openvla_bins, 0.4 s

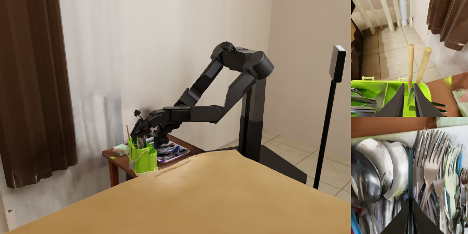R -116 181 1948, -38 80 46, -45 -59 67, 5. L -230 98 1734, -77 61 -21, -44 -27 86, 14. Camera 868, 0 -94 -34

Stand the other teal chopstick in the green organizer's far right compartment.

130 116 125 124 125 125 0 156 104 133 137 132 130 39
